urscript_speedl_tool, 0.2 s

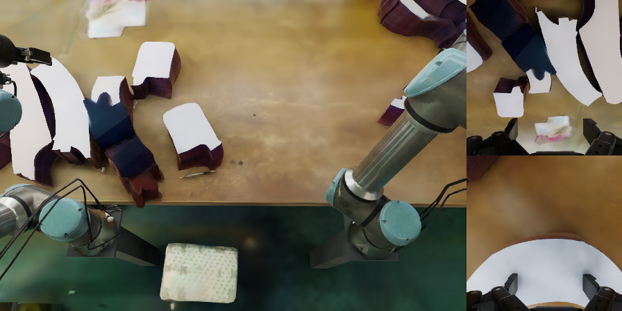R 716 995 704, 1 100 1, -68 2 -73, 88. L -539 647 572, 1 86 51, -100 0 4, 88. Camera 1095, -1 91 41, 100 1 0

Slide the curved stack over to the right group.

speedl(in_tool([0.047, -0.037, 0.003, 0.00, 0.00, 0.00]), a=5) # right
rq_move(1) # right
speedl(in_tool([0.000, 0.000, 0.000, 0.00, 0.00, 0.00]), a=5) # left
rq_move(0) # left
